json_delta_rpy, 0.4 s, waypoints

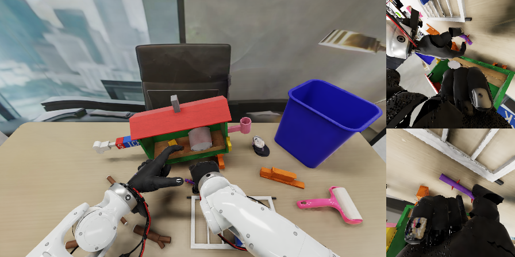R 472 -20 15, 3 26 -97, -99 11 0, 36, tips -29 -129 206, -22 -170 200, -21 -125 110, -6 -125 109, 8 -117 98. L 440 35 134, 5 -98 -18, 99 7 -13, 94, tips -72 79 200, -53 216 201, -19 123 108, -9 124 94, 8 116 92. Camera 166 -8 612, 69 1 -72, 1 -100 0

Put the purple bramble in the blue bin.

{"right": {"position": {"x": -1.7, "y": 2.0, "z": -9.7}, "rotation": {"roll": 0.1, "pitch": 0.3, "yaw": 0.2}}}
